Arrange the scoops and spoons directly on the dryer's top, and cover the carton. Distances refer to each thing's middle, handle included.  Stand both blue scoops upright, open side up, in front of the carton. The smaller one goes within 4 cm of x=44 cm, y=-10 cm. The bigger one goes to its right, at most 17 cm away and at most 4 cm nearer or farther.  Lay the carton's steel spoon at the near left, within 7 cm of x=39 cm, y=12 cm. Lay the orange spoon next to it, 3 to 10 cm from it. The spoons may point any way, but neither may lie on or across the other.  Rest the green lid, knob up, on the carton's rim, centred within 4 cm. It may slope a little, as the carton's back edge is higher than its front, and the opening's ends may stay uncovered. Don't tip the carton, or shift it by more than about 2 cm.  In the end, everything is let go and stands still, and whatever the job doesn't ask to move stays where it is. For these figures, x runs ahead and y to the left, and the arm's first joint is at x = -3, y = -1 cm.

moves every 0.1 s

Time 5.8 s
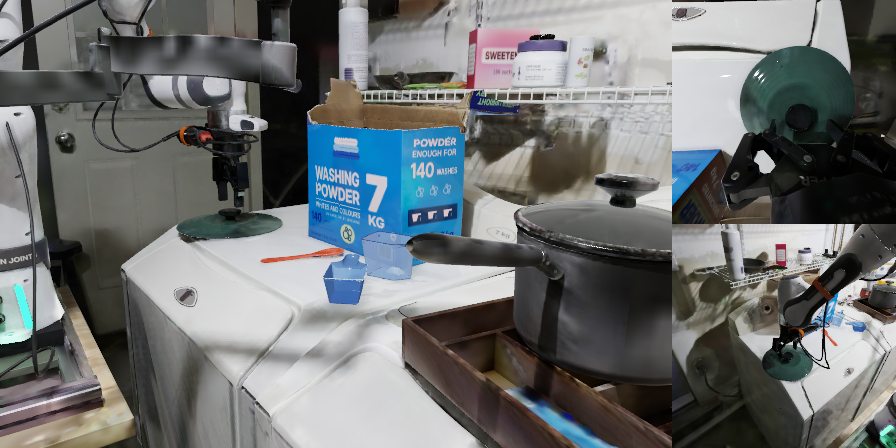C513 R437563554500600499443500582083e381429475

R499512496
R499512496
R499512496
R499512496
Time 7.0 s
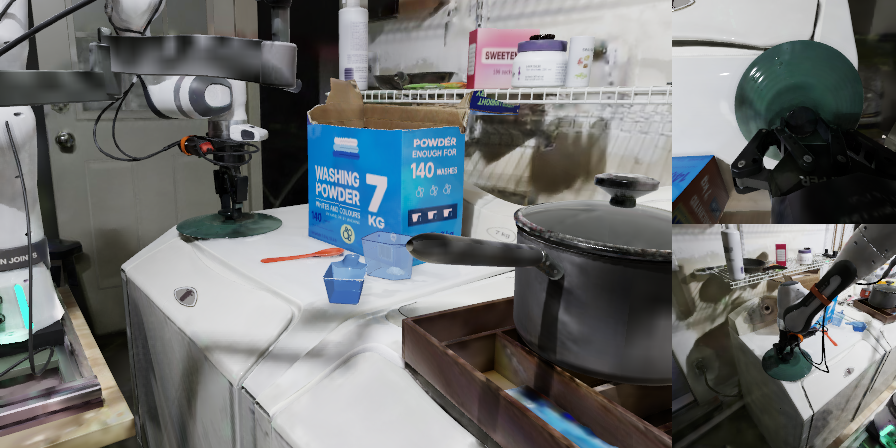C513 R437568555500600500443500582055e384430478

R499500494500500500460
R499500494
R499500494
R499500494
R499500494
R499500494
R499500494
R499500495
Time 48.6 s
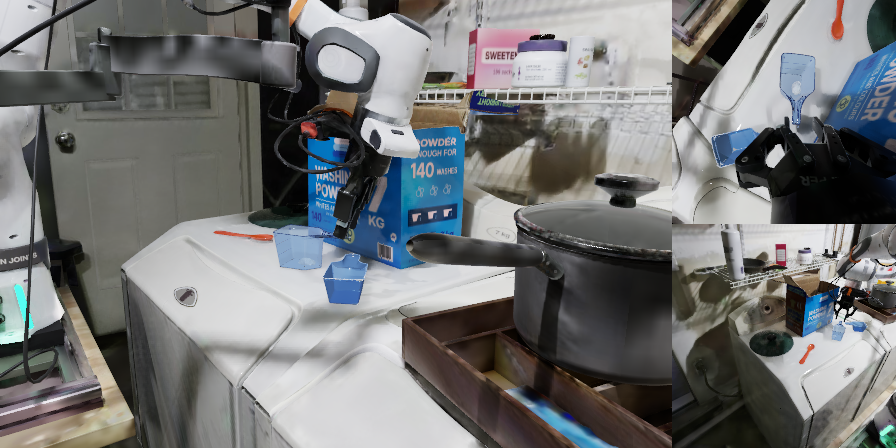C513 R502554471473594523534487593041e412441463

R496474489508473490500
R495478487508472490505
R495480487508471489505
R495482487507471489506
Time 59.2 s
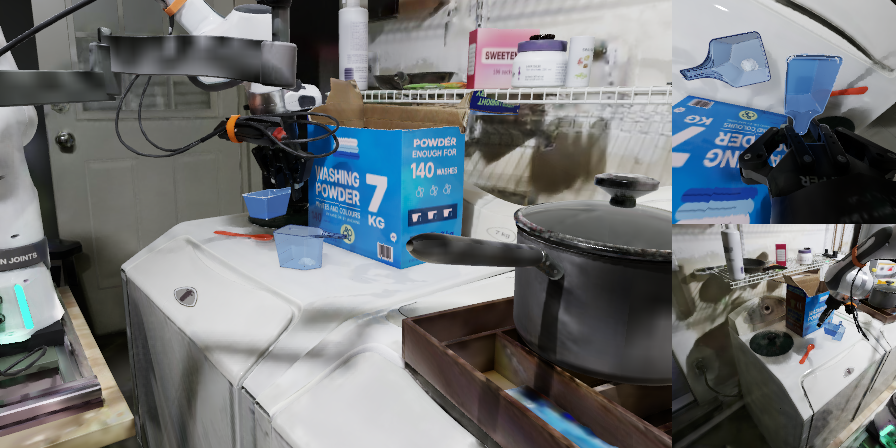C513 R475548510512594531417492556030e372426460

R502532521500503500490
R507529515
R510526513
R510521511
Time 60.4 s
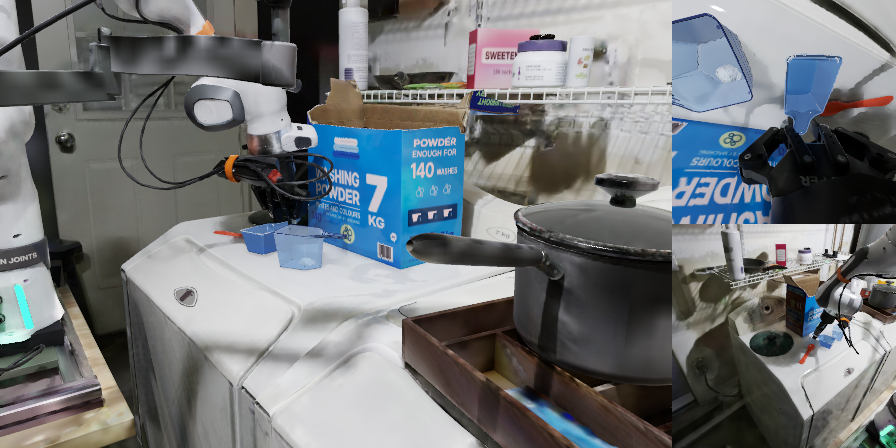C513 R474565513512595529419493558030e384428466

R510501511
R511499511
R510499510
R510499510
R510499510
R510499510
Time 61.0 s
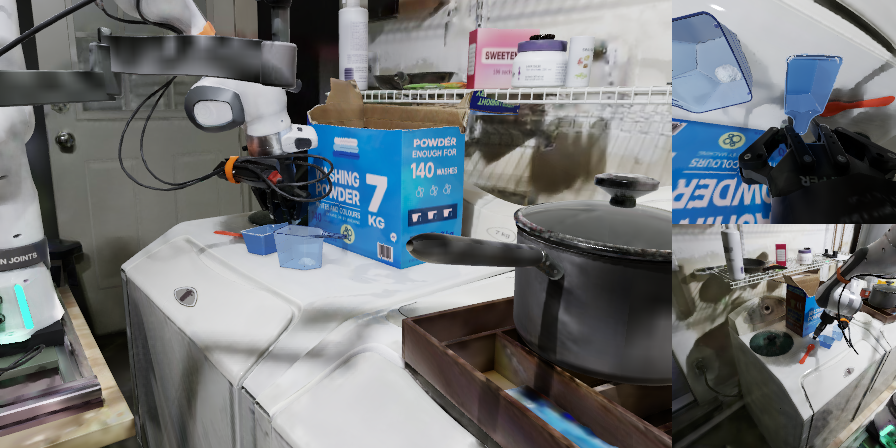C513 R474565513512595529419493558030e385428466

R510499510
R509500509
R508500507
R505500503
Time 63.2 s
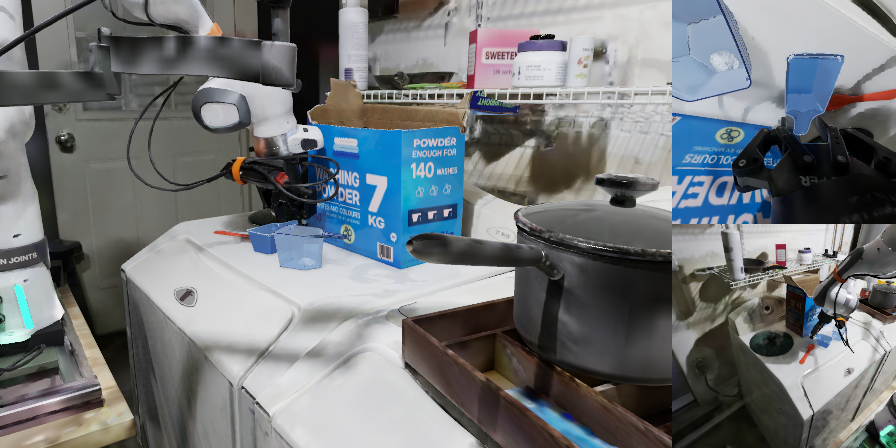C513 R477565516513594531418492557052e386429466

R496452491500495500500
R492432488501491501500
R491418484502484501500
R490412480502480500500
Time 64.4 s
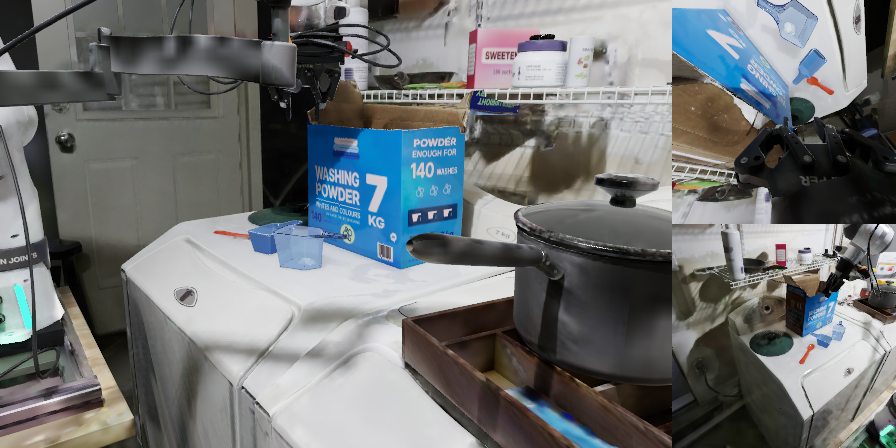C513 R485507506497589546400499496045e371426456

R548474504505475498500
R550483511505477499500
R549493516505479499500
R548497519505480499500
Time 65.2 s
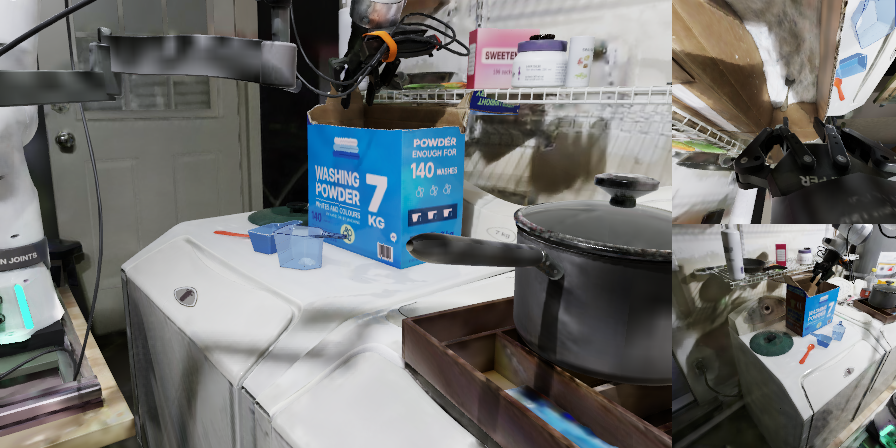C513 R510503517486583554409511459045e401434464

R519506512502491501500
R516505512502492500500
R513505511502493501500
R508505509501494501500
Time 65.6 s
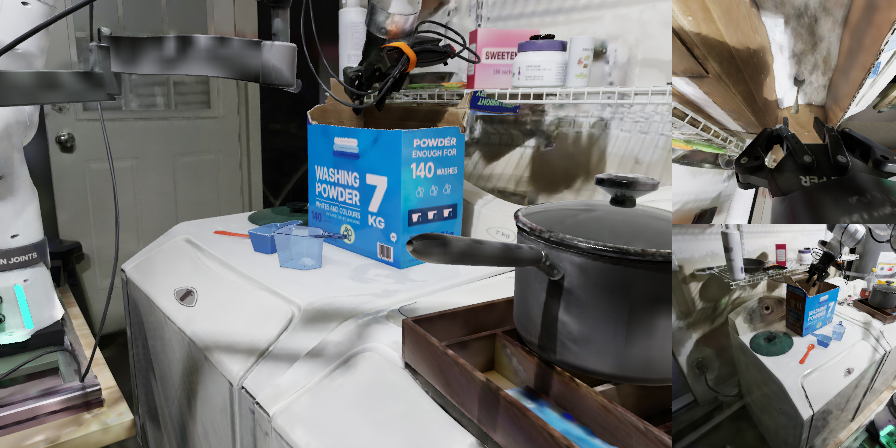C513 R515506522483582555413514452045e408439466

R504505507501496502500
R501504505500497502500
R499504504500497502500
R499503504500497502500
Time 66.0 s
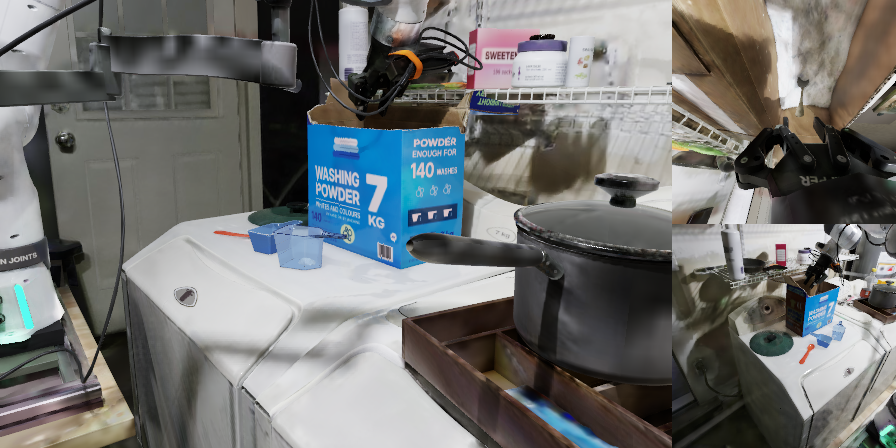C513 R516508524482581555415515450045e411441467

R499504504
R499503503
R499501501
hold
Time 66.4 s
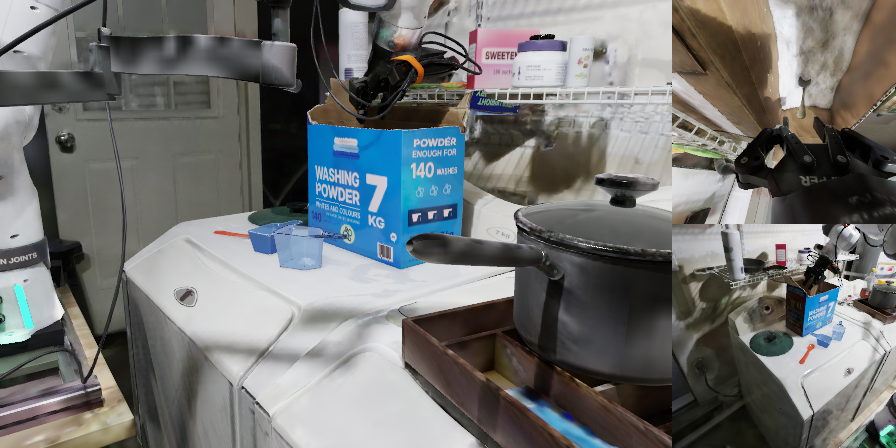C513 R516510525481581555415515449045e412441468

R498498499
R498497499
R498497499
R498497499
R498498498
R497498498
R497498498
R497498498
R497498498
R497498498
R497498498
R498498498
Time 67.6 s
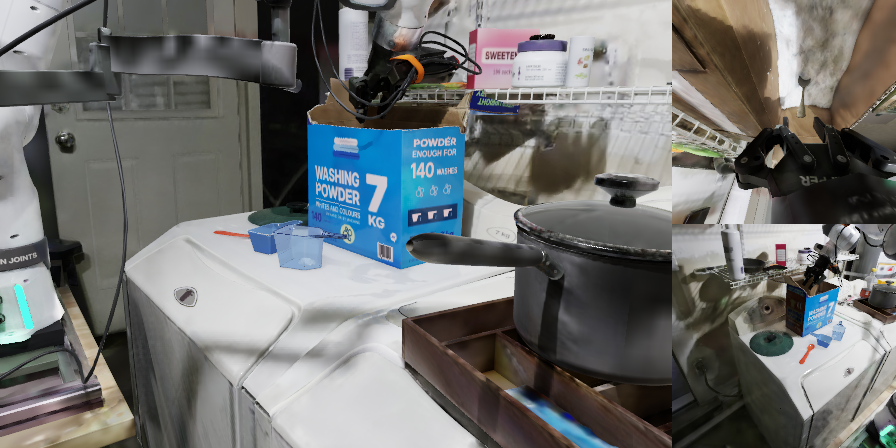C513 R516510525480581555416515448045e412442468

hold
hold
hold
hold
R496509504
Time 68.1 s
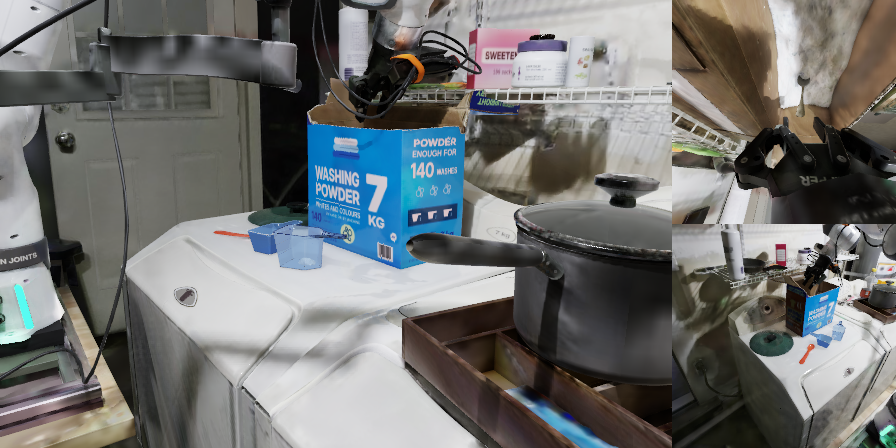C513 R516509525479581555416514448045e412442468

R492515508
R489519510
R489521512
R492519512
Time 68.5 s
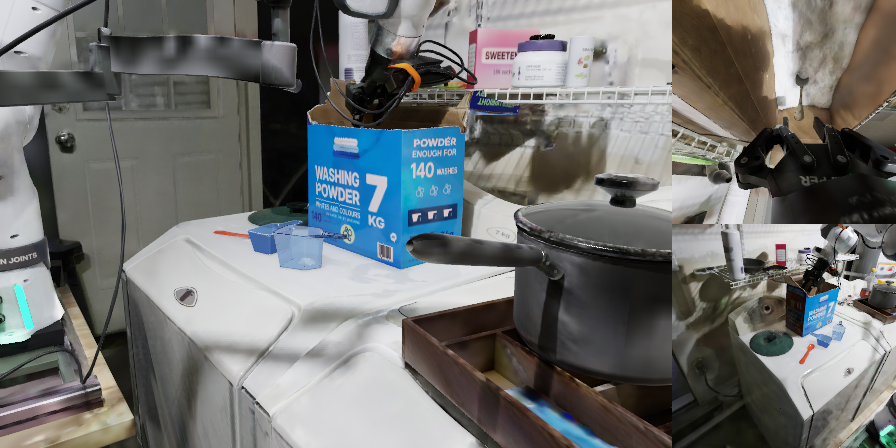C513 R514513527477580555416512447045e413442468

R494516510
R496514509500501497500
R496512508500501497500
R496512508500501497500
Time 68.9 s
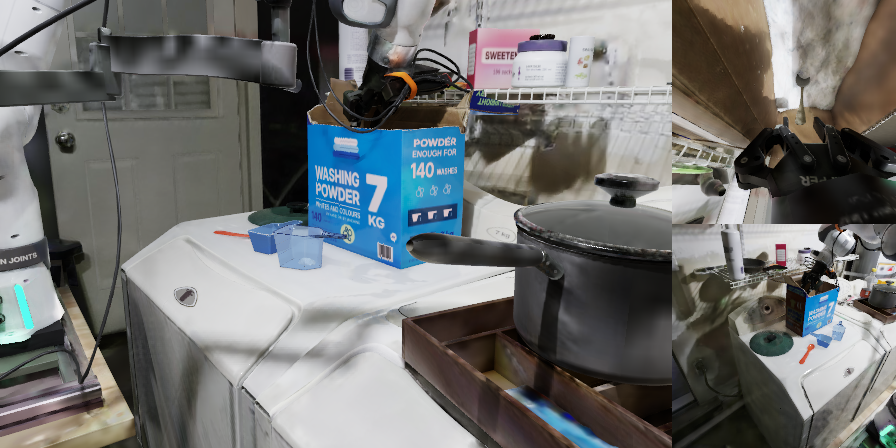C513 R513517529477581555416511447045e412442469

R496512508500501497500
R497511507500501497500
R497508506500501497460
R498506504500501497460
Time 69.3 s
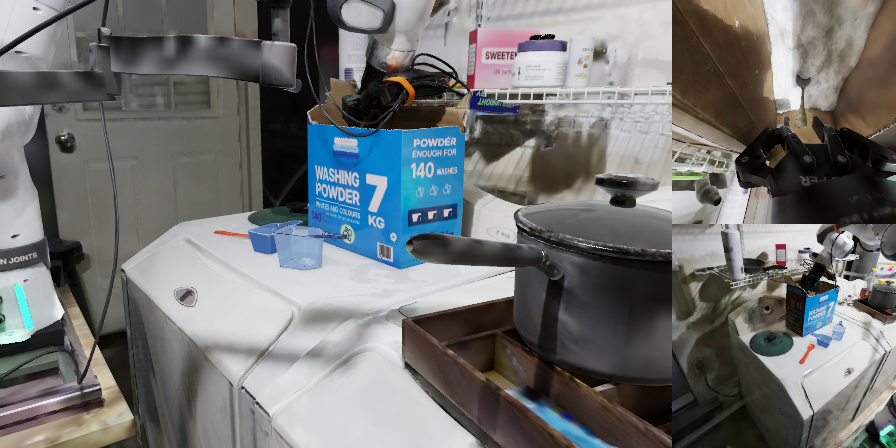C513 R512519530477581554416511447037e412442469

R499505503500501497460
R499504503500501497468
R499504503500501497478
R499504503500501497481
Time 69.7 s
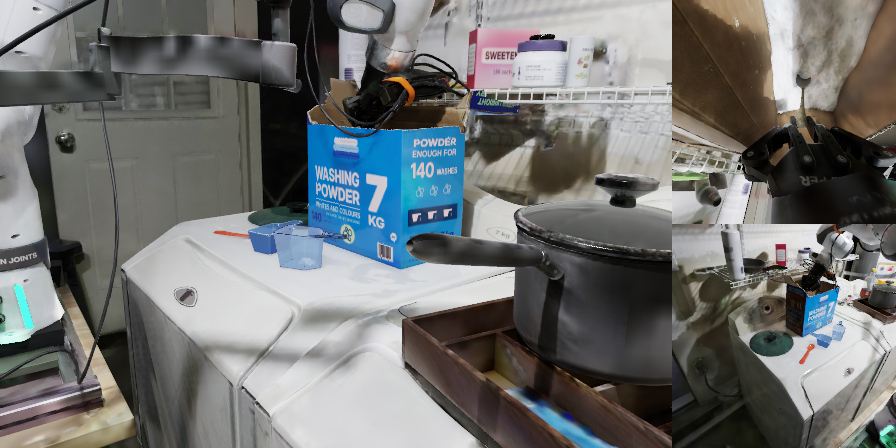C513 R512519531477581554416511447020e412442469

R499504503500501497481
R499504503500501497481
R498504503500501497490
R499504503
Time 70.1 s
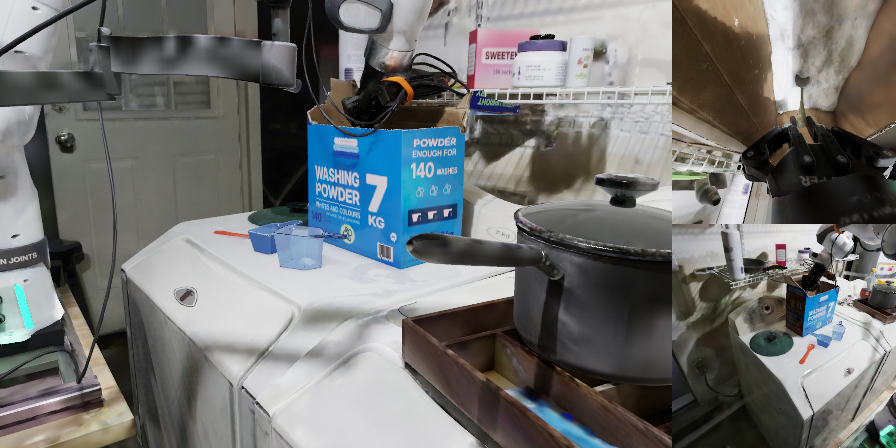C513 R512519531478581554415512448020e412441469

R499504502
R500504502
R500504502
R500504502
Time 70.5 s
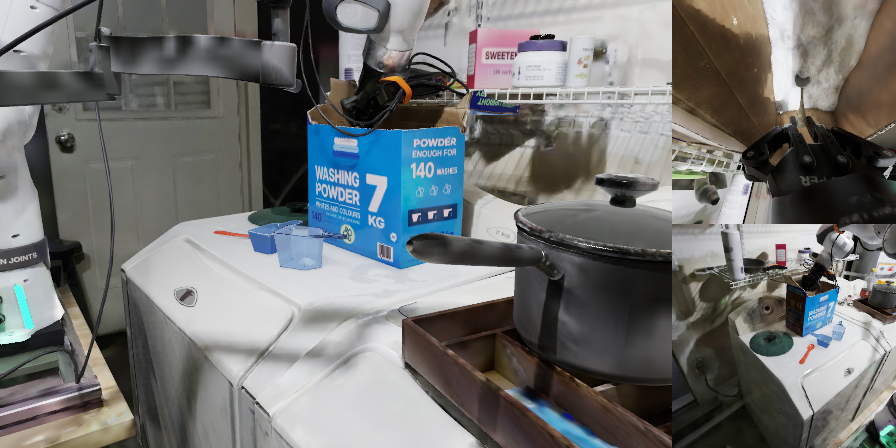C513 R512519531479581554415512449020e410441469

R501504502
R501504502
R501504502
R501504502
R501504502
R501504502
R501504502
R501504502
R501504502
R501504502
R501504502
R501492502
R501479502
R500455501498498494490
R498431501495497489490
R493420500491495483490
R485422497488495480490
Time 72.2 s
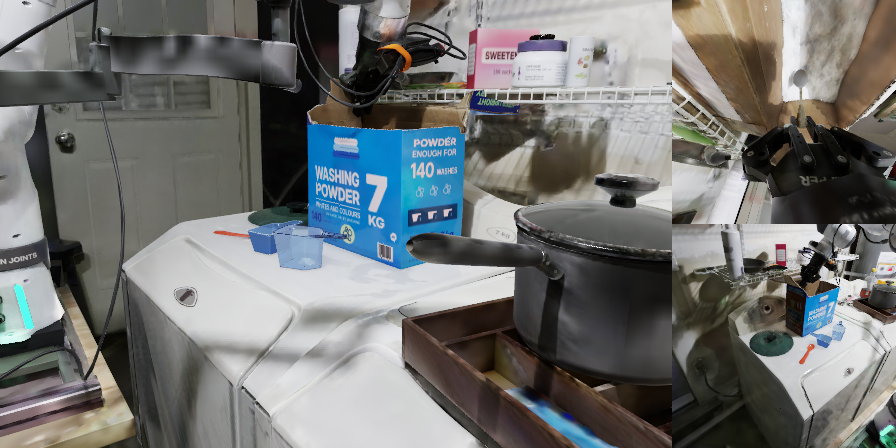C513 R512504532487585551420521444019e404437469

R475436494485495478490
R468449491484495478490
R460463489484495479490
R455471487484495479490
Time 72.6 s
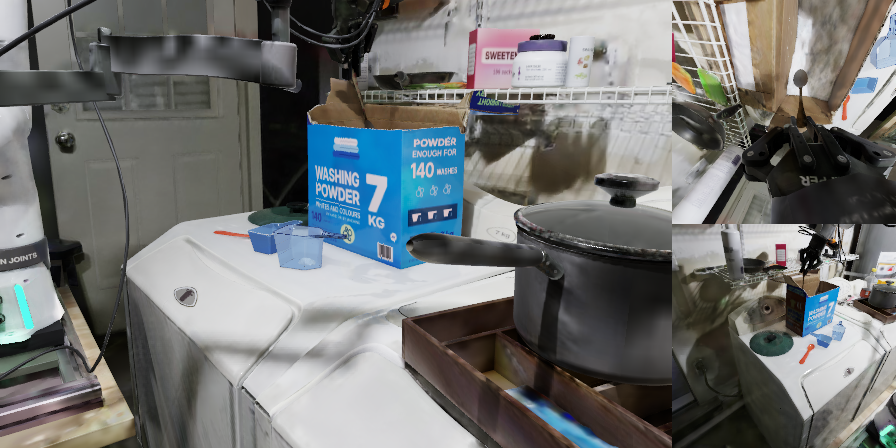C513 R505487533506592538430531435019e389430466

R452479485483495480490
R449484484483496480490
R448490484483496480490
R448495483483496480490
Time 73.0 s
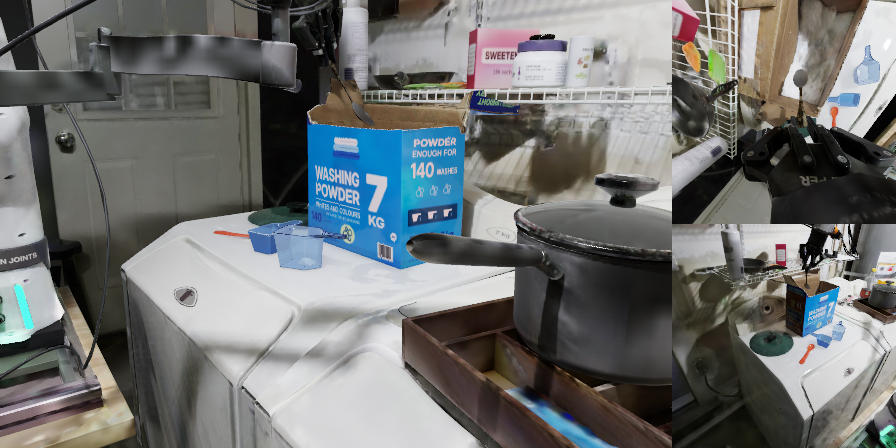C513 R495482532521594525441533426019e374426461

R449500482482496480490
R450504482482496480490
R451508482481496480490
R452511482481496480490
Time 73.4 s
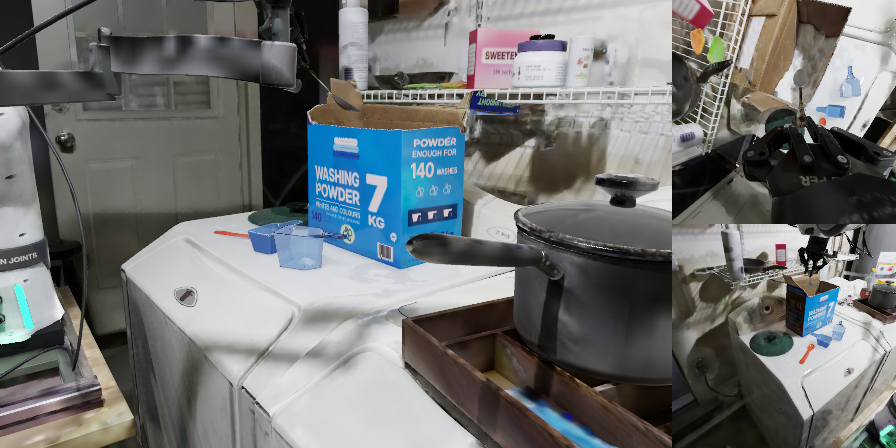C513 R479484530541591509455529415019e355426454

R454514483481497480490
R456517483481497480490
R459520484480498480490
R462522484480499480490
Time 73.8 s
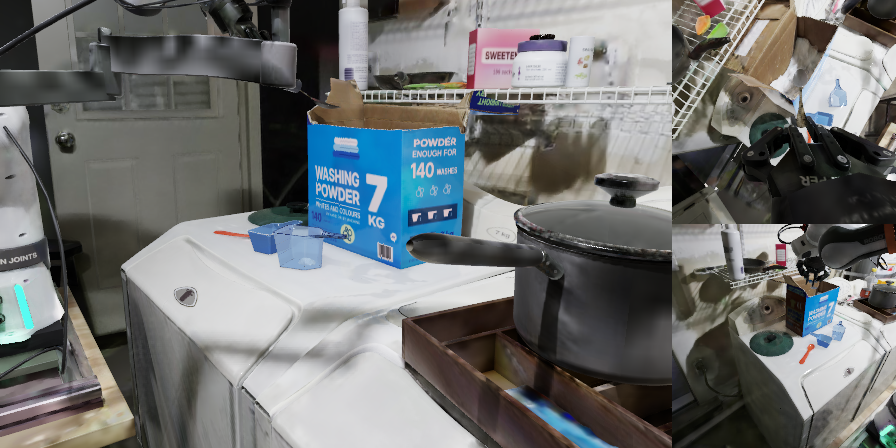C513 R465490530557582496466518408019e342429451

R466524486481499481490
R470524487481500481490
R474525490484501483490
R477525494486502485490
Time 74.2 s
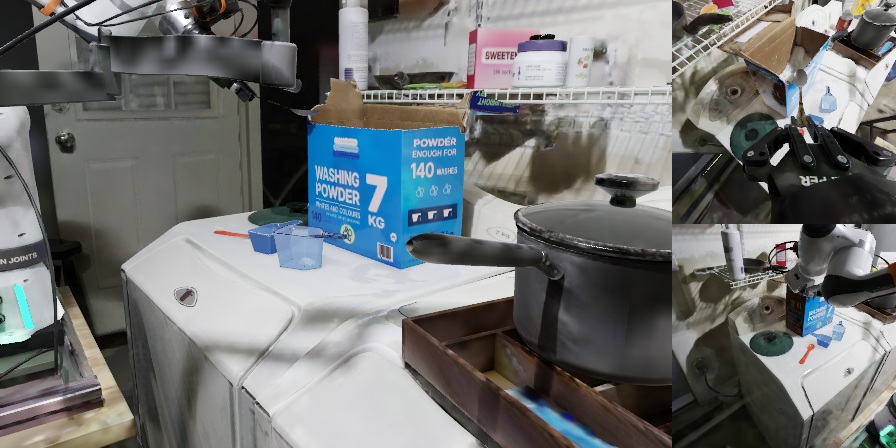C513 R453501531569571485473506404019e333432451

R479525496488502487490
R482525500492503490490
R484526502496504492490
R486525504498505494490
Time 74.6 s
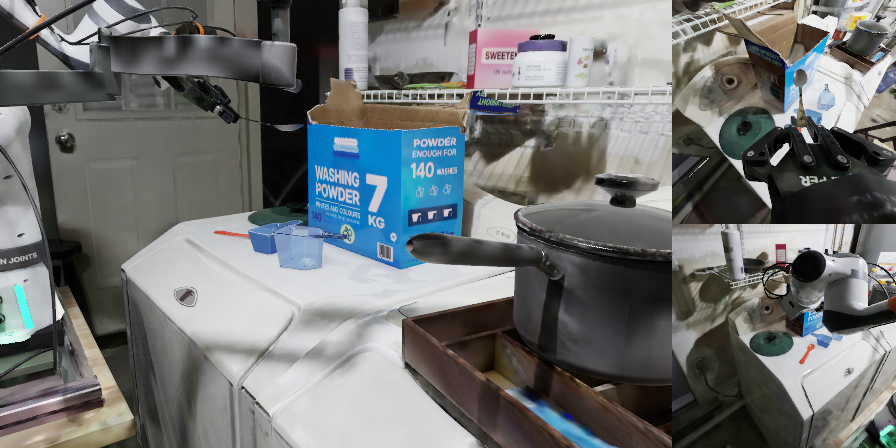C513 R444511533574564481475500403019e330433453

R488527508499505495490
R489530512499504496490
R490531514499504497490
R492533516500504498490
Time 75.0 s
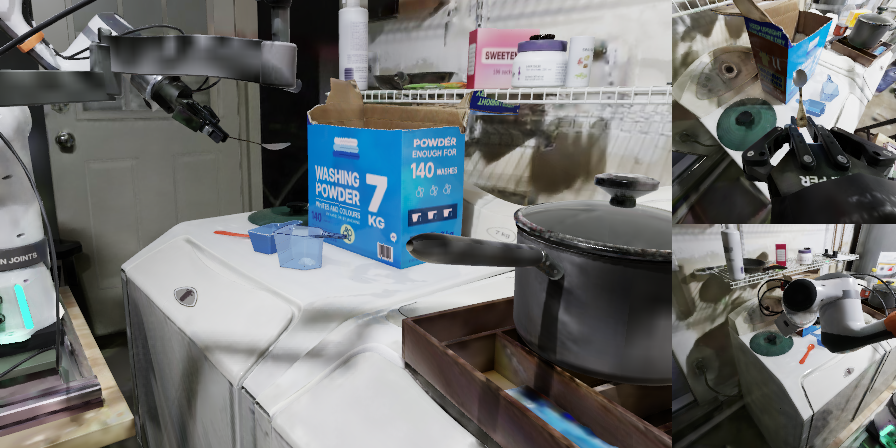C513 R437522537575563480475500403019e332432457

R493533518500504498490
R495533520500504498490
R496534522501504498490
R497534524501504498490
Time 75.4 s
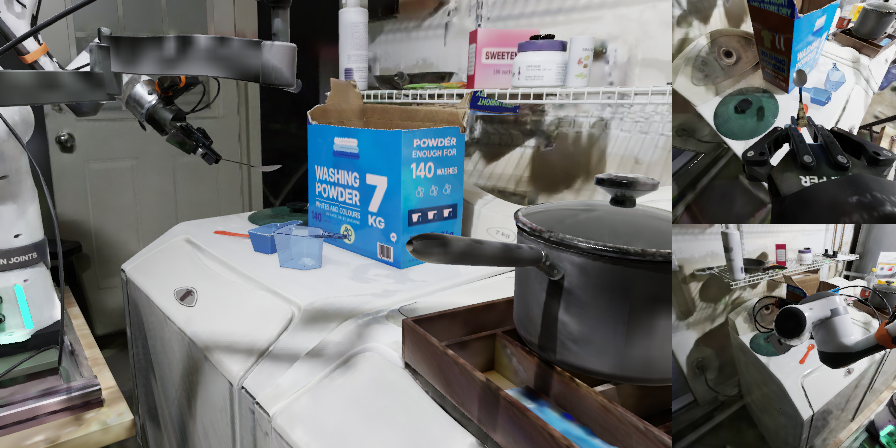C513 R433533541576562480475499403019e336431463

R497535525501505498490
R499536523501505498490
R500537522501505499490
R501538522502505500490
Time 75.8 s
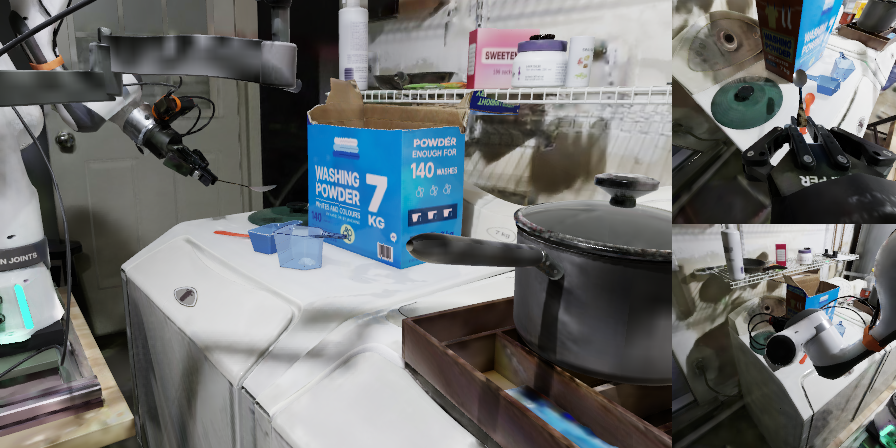C513 R429547546577560480476498403019e354429473

R503540520503505501490
R504540520504506502490
R506533516504506503490
R506530512503506502490
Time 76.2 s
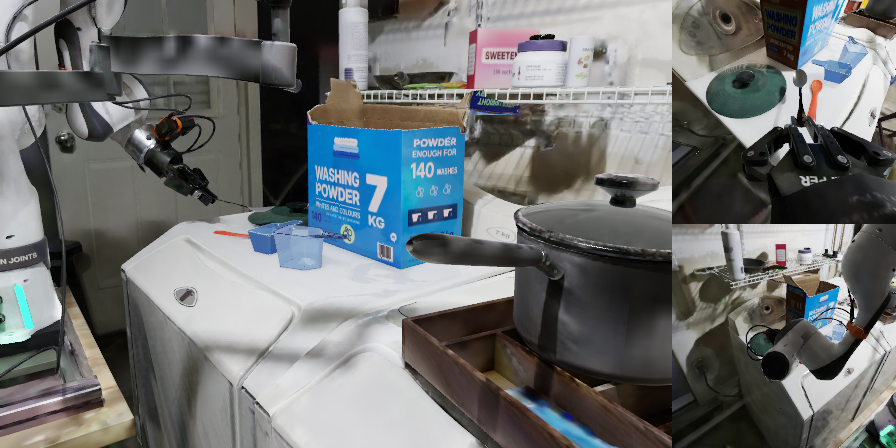C513 R427559549576562480475499403019e383431479

R508522510502505499490
R509515508502505497490
R510506508502504496490
R512503507502504495490
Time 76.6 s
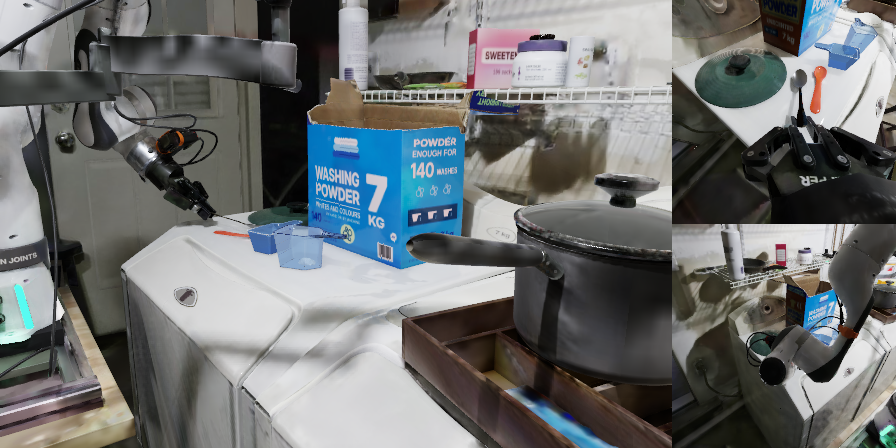C513 R426566550573565479474498403019e394436483

R514500507501504494490
R514499506501503494490
R513501506502503495490
R513503505502503495490
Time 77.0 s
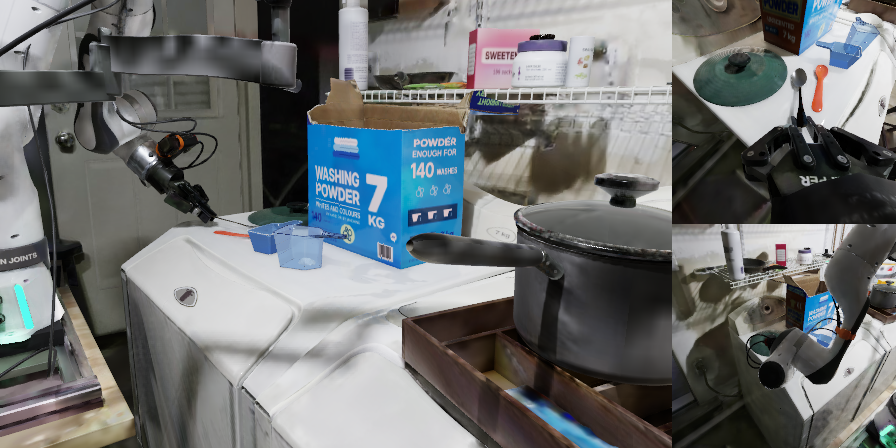C513 R426568550574564479474498403019e397438485

R513504505502504496490
R512503505502504496490
R512501505502504496490
R512499505502503496490
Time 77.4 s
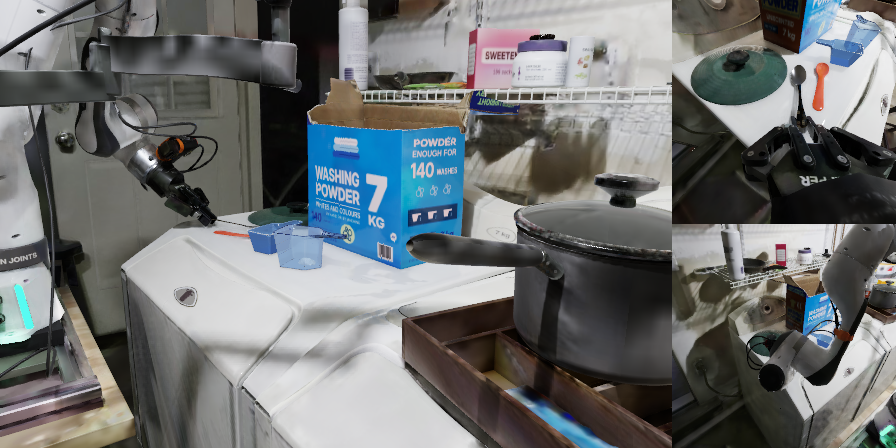C513 R426570550574563479474498403019e398439486

R512498505502503496490
R512497505502503496490
R512497505502503496490
R512496505502503496490
R512496505502503496490
R512496505502503496490
R512496505502503496490
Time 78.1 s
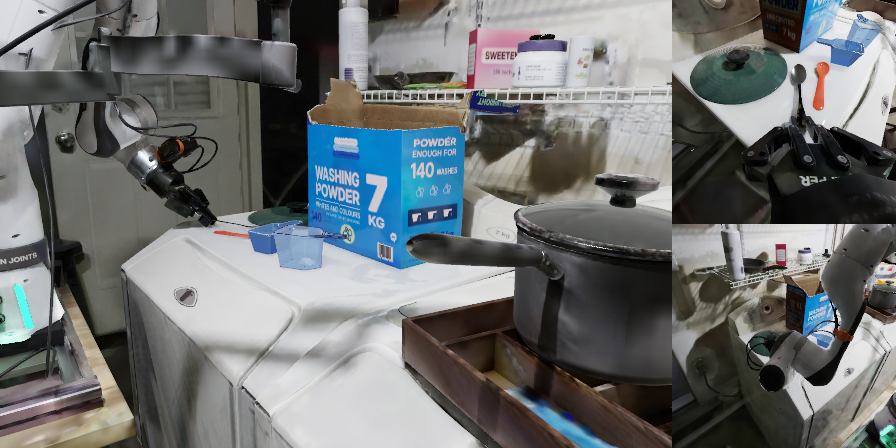C513 R426570550574563479474498403019e399439487

R512496505502503496490
R511496505502503497490
R508496504501502498490
R505496502
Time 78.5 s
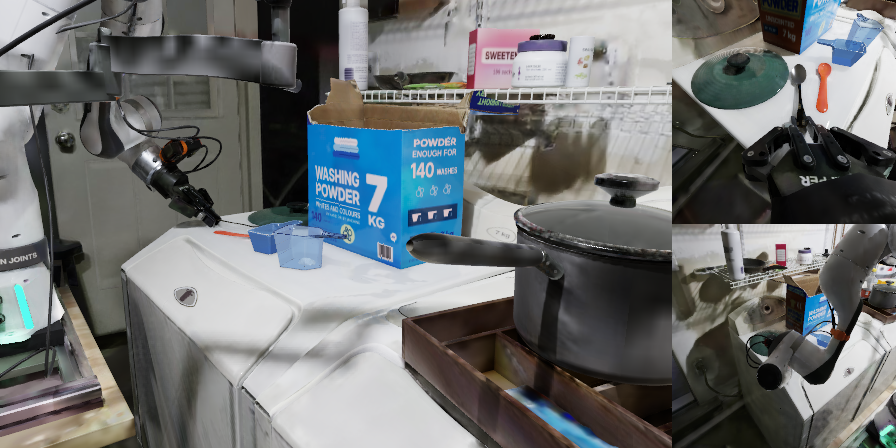C513 R428570551575563478472500404019e400440487

R503495501
R503495500
R502495500
R502495500
R502495500
R502495500
R502495500
R502495500
R502496500
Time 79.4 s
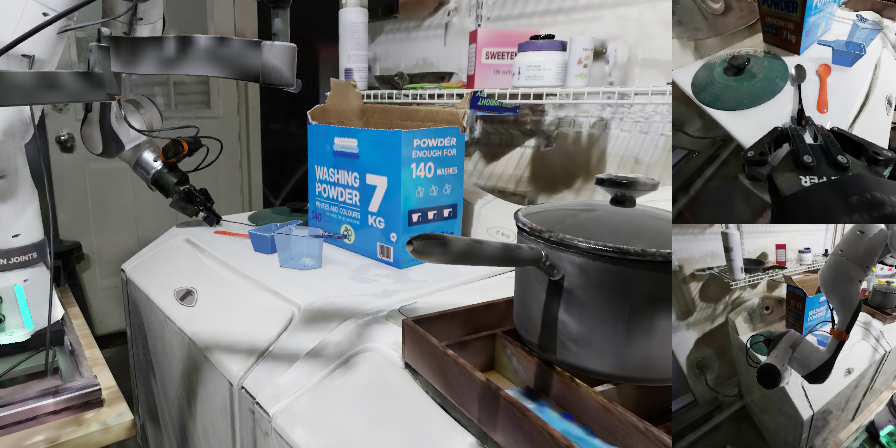C513 R429570551575562478471500404019e401441487

R501496500
R501497500
R501497500
R501497500
R500497500
R500497500
R500497500
R500497500
R500497500
R500497500
R500497500
R500498500
hold
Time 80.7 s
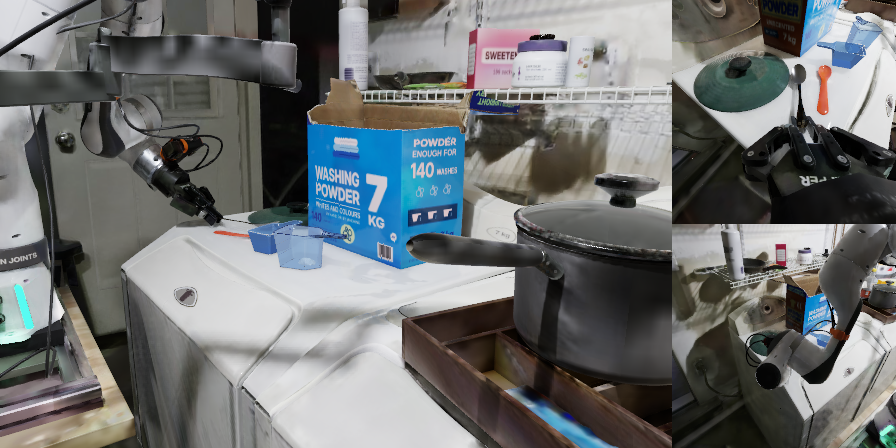C513 R429569552575562478472501404019e400440487

hold
hold
hold
R500500499500500500522
R500500499500500500522
